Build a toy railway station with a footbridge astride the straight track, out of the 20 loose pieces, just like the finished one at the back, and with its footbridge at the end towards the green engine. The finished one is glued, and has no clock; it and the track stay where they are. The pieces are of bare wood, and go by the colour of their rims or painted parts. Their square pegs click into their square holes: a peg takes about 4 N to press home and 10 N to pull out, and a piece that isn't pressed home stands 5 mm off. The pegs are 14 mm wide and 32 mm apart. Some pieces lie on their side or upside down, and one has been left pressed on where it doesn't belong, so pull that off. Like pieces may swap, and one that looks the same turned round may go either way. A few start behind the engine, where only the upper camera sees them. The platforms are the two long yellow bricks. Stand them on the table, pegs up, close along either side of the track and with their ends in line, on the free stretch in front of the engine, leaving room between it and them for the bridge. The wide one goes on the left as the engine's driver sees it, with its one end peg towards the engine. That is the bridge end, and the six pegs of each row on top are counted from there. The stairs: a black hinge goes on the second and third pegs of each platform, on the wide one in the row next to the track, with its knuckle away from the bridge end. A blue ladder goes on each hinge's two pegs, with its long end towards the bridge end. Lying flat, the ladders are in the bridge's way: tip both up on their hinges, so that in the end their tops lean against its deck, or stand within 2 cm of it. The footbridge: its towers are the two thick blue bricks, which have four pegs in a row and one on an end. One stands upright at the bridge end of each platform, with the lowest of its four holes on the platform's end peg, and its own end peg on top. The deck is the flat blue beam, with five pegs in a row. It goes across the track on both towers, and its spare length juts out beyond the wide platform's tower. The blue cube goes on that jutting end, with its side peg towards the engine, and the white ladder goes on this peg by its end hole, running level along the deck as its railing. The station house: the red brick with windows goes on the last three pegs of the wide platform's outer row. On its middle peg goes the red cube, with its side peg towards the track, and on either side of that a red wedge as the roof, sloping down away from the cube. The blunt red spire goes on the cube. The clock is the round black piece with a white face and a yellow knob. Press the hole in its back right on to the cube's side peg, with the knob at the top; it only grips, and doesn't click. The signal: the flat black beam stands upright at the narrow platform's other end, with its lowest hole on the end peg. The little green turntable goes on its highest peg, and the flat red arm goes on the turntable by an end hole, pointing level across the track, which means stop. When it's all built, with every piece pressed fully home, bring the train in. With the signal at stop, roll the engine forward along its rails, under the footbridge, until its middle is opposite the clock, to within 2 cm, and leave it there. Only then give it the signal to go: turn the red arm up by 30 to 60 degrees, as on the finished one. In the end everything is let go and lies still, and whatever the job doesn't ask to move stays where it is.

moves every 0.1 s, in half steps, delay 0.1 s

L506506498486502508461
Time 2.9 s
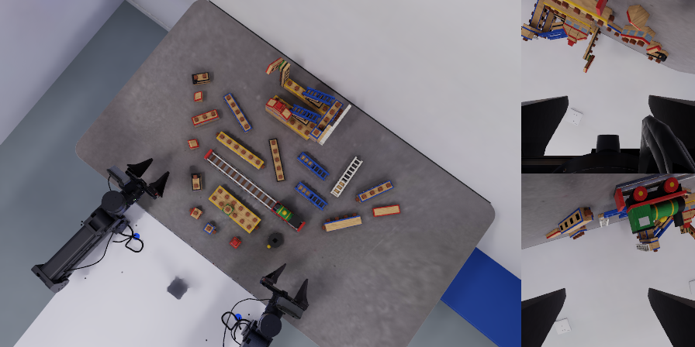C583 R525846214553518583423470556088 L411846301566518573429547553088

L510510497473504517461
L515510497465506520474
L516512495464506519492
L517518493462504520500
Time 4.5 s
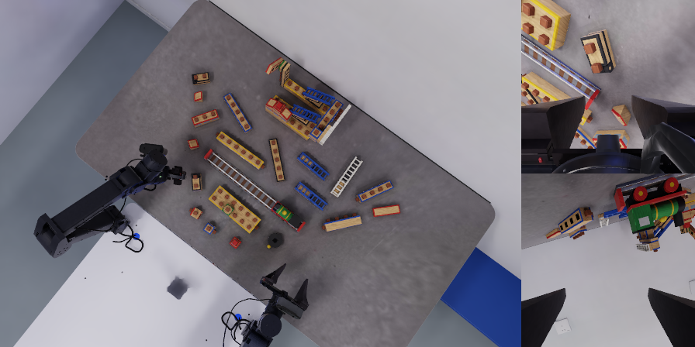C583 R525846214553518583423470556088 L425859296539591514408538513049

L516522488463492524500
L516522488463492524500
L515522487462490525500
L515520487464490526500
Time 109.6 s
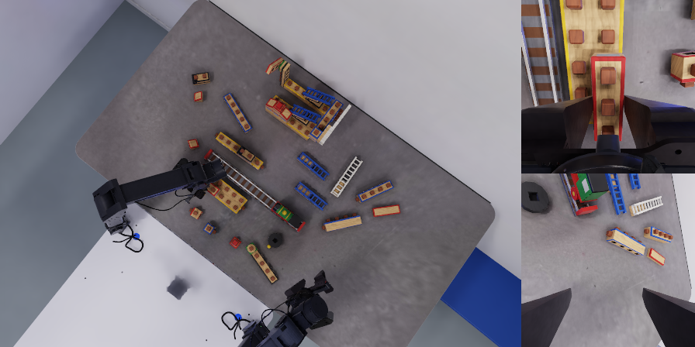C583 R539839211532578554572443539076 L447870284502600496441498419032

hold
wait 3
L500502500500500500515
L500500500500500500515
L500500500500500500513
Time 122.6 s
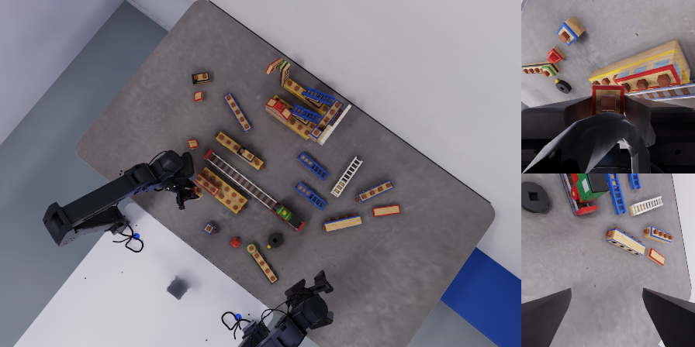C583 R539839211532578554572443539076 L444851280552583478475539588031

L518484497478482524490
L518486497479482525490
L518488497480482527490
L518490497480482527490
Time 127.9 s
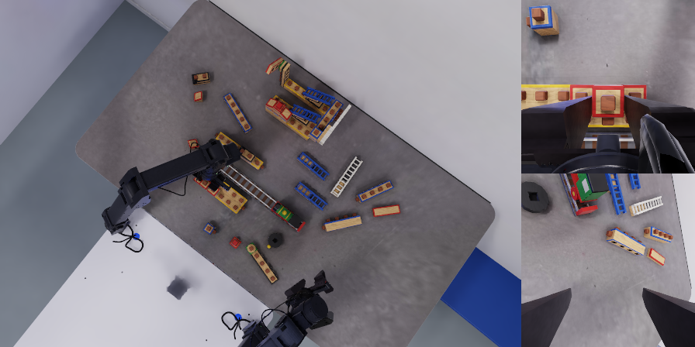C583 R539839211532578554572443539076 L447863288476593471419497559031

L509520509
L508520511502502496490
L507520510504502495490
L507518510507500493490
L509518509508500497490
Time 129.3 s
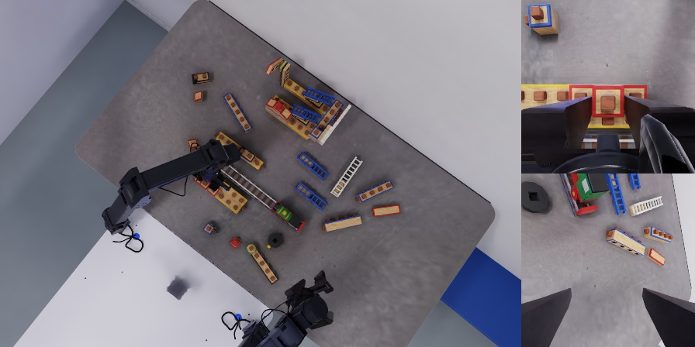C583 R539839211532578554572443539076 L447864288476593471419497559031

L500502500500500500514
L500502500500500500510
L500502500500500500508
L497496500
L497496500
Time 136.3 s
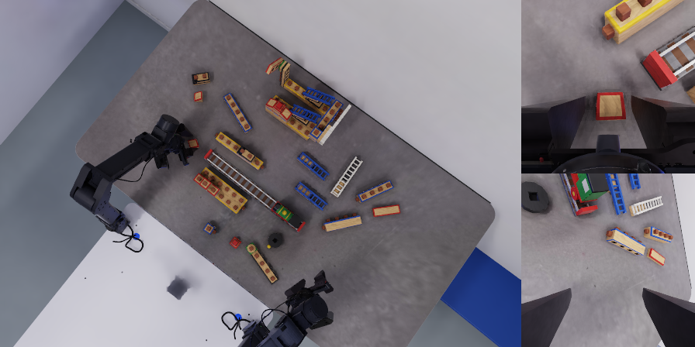C583 R539839211532578554572443539076 L437877323550585516535497406048

L503524498
L500518497
L499512498498500501460
L498508497498500501460
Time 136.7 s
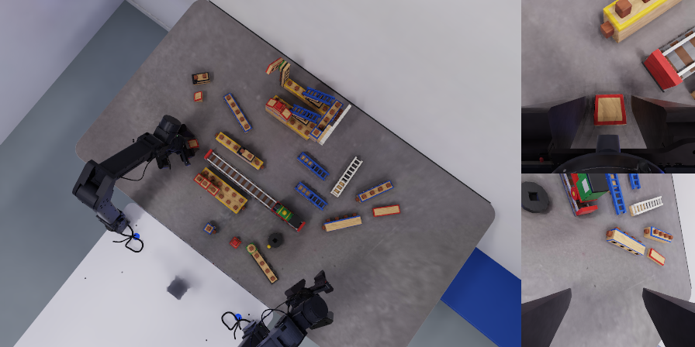C583 R539839211532578554572443539076 L438880323551585515534497406042

L498508497498500501465
L498508497498500501471
L498508497498500501471
L498508497498500501471
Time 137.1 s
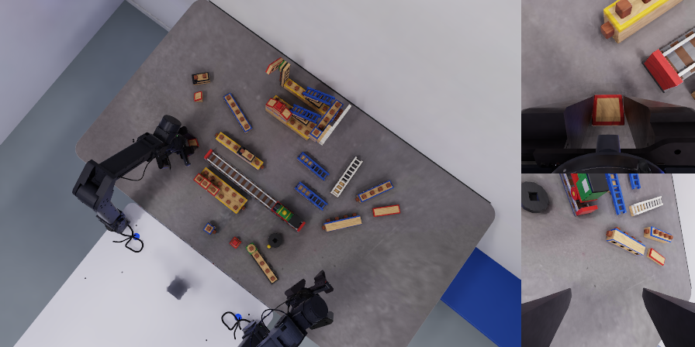C583 R539839211532578554572443539076 L438880323551585516534497406031

L498506497
L498506497
L498506497
L498506497
L498504497
L498504497
L498504497
L498506497
L498504497
L498504497
L498504497
L498504497
L498504497
L500478497500500500490
L500454497502502499490
L507418485510508493490
L517388483521514488490
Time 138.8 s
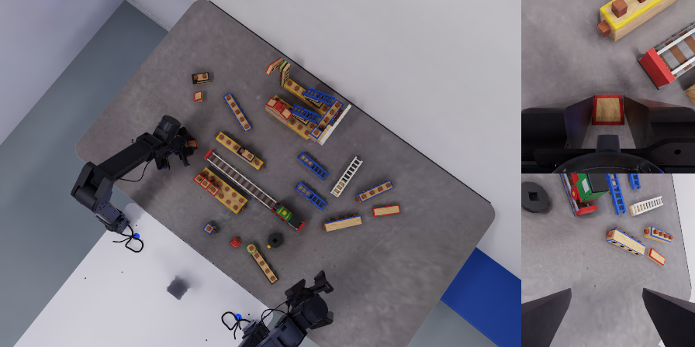C583 R539839211532578554572443539076 L437876321550585515534496406031

L521374475525520484490
L521374468527522483490
L525374460527528483490
L529376452528532484490
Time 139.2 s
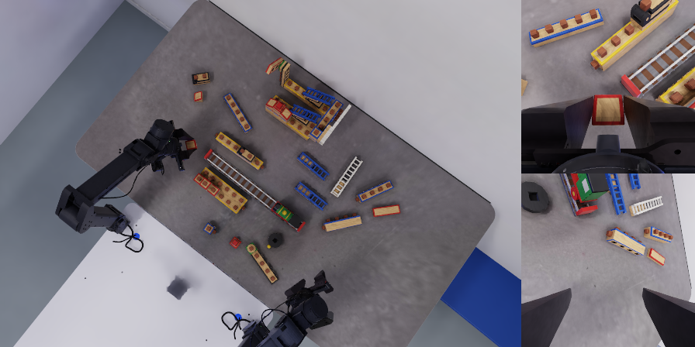C583 R539839211532578554572443539076 L440856316559578520524507403031

L533398439522538489490
L535416433516542495490
L534446428508544501490
L532464428505544504490
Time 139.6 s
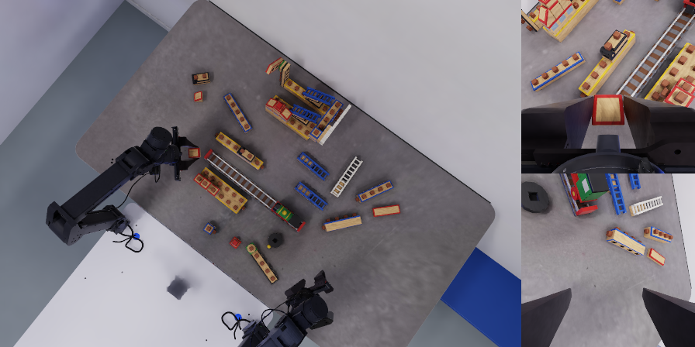C583 R539839211532578554572443539076 L446841305567573514501517401031

L530482429502542506490
L529492432499542508490
L529500434495542511490
L529506437495542511490
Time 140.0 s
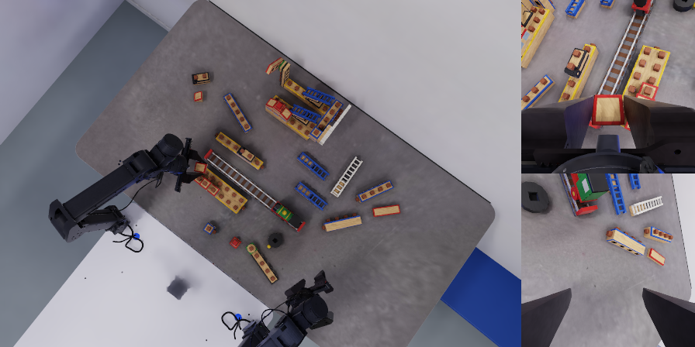C583 R539839211532578554572443539076 L451840292563578495474514404031

L527518438492540513490
L523524444491536514490
L514512465494524509490
L511510475496518505490
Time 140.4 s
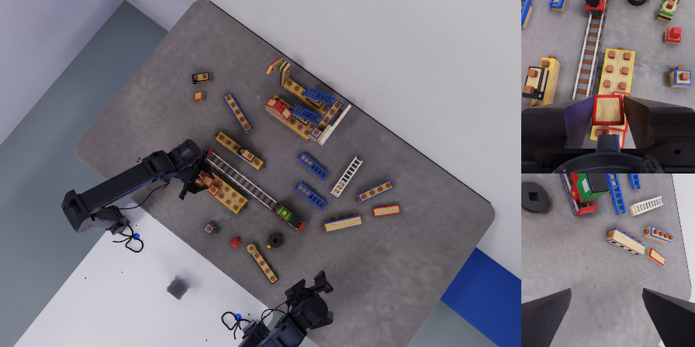C583 R539839211532578554572443539076 L454846282551583476452504412031

L514512478496516505490
L512516476495516506490
L510510480495514504490
L509500489498510501490
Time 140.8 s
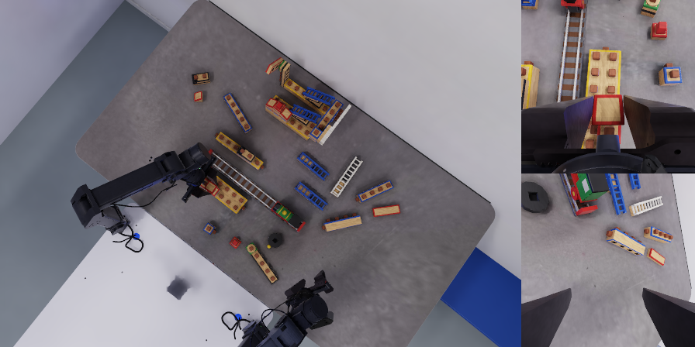C583 R539839211532578554572443539076 L456851278543585468444497417031

L508500494
L506500498
L504502499
L504504499
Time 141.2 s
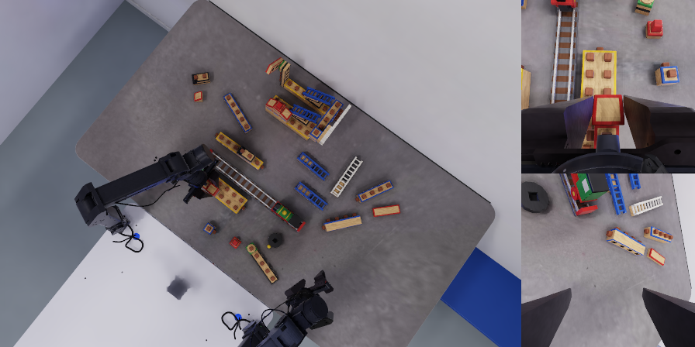C583 R539839211532578554572443539076 L456853276540585466442495419031

L504506499500502497490
L504506499
L504500499
L506492501
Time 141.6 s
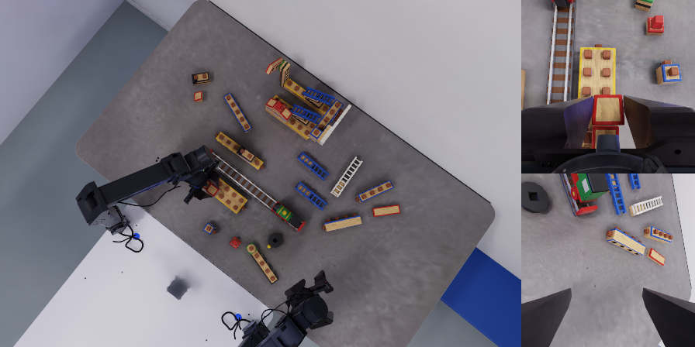C583 R539839211532578554572443539076 L456856276539585466441494419031

L506488501
L506488501
L506488501
L506488501
L506490501
L503492500
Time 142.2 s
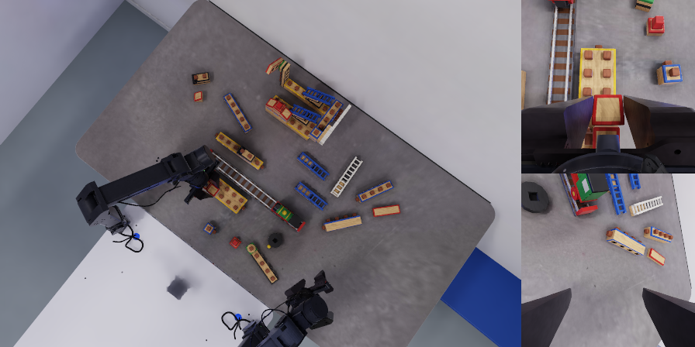C583 R539839211532578554572443539076 L456856276540585466441495419031

L500494500
L500496500
hold
hold
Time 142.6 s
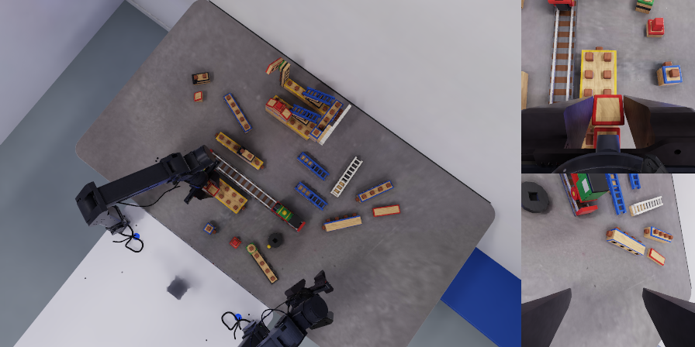C583 R539839211532578554572443539076 L457855276541585466441496419031

hold
L497510502
L492520506
L492518506
L495516506
L496518505
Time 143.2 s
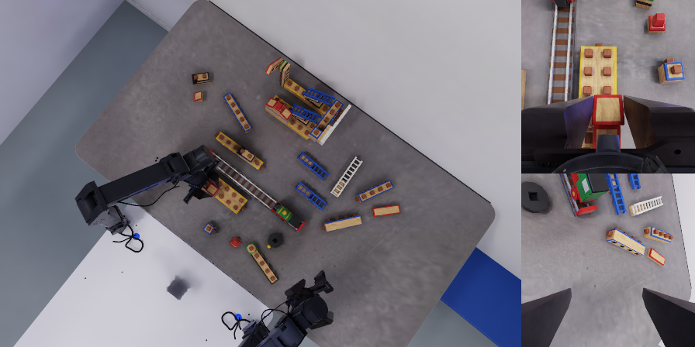C583 R539839211532578554572443539076 L456857277541585466441496420031

L495516504
L495516504
L495516504
L494516502
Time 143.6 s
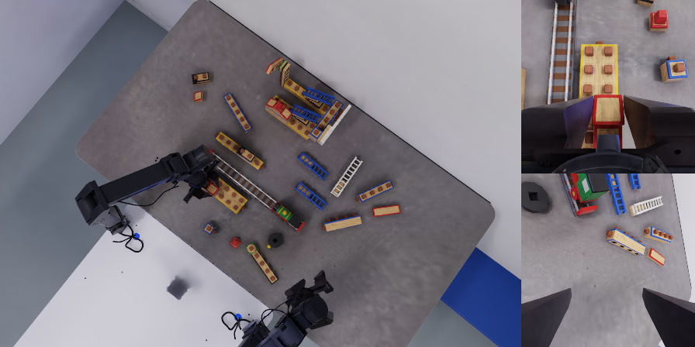C583 R539839211532578554572443539076 L456859277542584466441497420031

L496514501
L498514501
L498514501
L497516502
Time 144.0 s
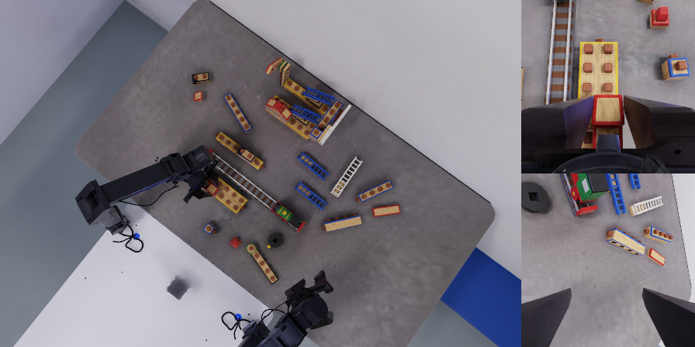C583 R539839211532578554572443539076 L455860277542584466441497420031

L496516501
L496514501
L496510501
L496508501
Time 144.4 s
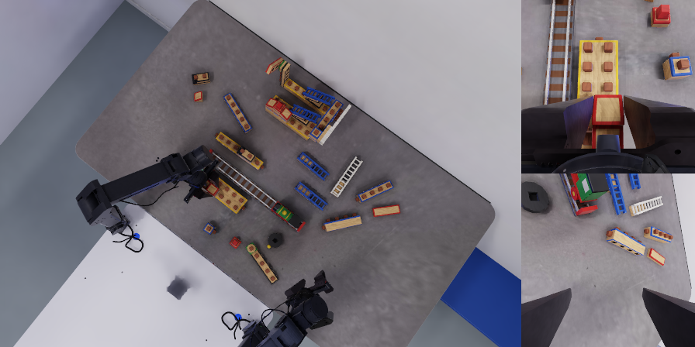C583 R539839211532578554572443539076 L455861277542584466441497420031

L496508501
L496508501
L496506501
L496504501
L497504500
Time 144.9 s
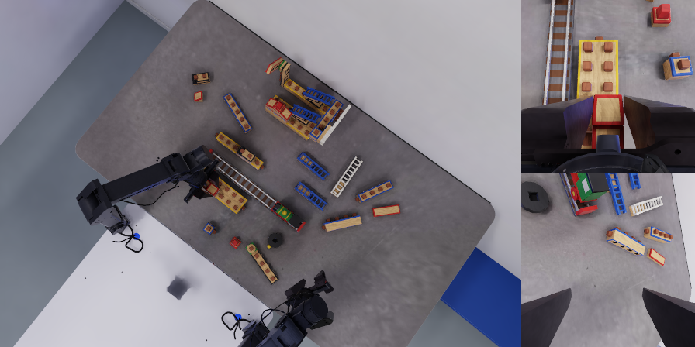C583 R539839211532578554572443539076 L455862277542584466441497420031

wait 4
L493512500501500504490
L487524499500500507490
L483528500503498510490
L480532500505498514490
L480526500503498515490
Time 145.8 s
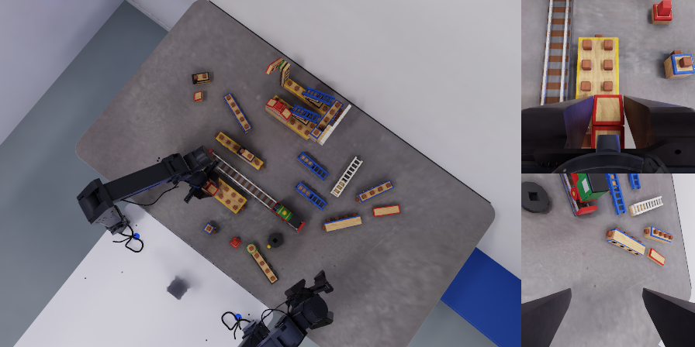C583 R539839211532578554572443539076 L455864277542584466441497420031

L480526502500500517490
L480526502499500516490
L480526502498498511490
L478526501501498509490
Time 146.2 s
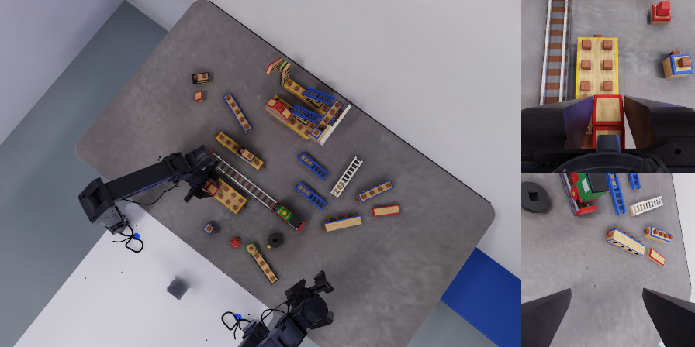C583 R539839211532578554572443539076 L455863277541584464440495420031

L478526501506498508490
L486518501506498508490
L494510502503500508490
L498506501504500505490
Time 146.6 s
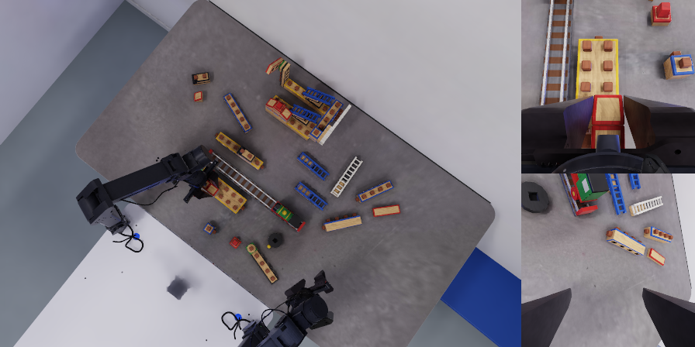C583 R539839211532578554572443539076 L455864277543583465440497420031

L503500500504500502490
hold
hold
hold
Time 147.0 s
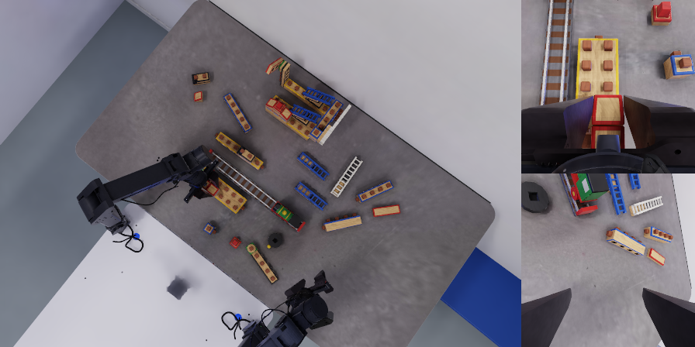C583 R539839211532578554572443539076 L455864277542584465441496420031

hold
hold
hold
hold
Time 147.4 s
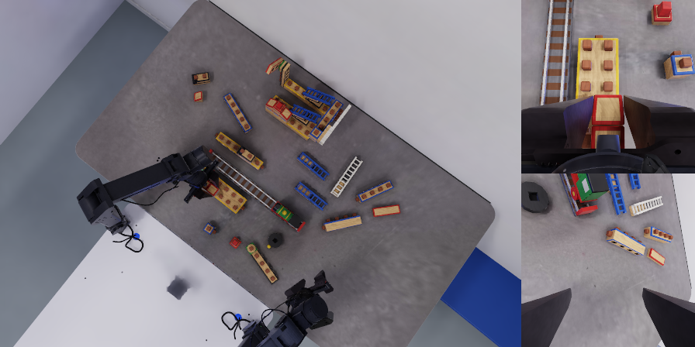C583 R539839211532578554572443539076 L455864277542584465441496419031

L501502504500500500515
L500502503500500500515
L500500500500502500513
L505492496
L505492496
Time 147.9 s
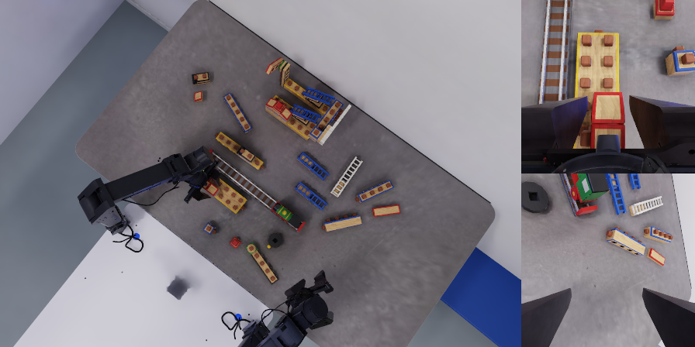C583 R539839211532578554572443539076 L455865278540585467441496419044

L503494498
L502496499
L500494500
L498492501499498498500
